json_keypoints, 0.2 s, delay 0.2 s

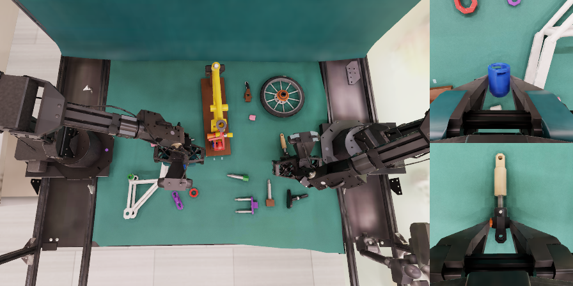R -35 -246 19, 40 4 -92, 12 -99 0, 25. L -49 125 52, -18 7 -98, 3 100 6, 26. Camera -150 25 793, 22 -2 -97, 0 -100 2
{"right": {"points": [-83.0, -251.3, 128.9, -37.9, -223.6, 18.9, -32.7, -268.7, 19.1]}, "left": {"points": [-27.2, 116.8, 169.5, -48.3, 148.2, 53.3, -49.9, 102.2, 50.3]}}

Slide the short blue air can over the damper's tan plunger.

{"right": {"points": [-83.1, -251.2, 128.9, -36.4, -236.2, 18.9, -34.1, -256.1, 19.0]}, "left": {"points": [-1.1, 128.6, 184.1, -25.2, 145.8, 67.4, -21.0, 126.3, 65.4]}}
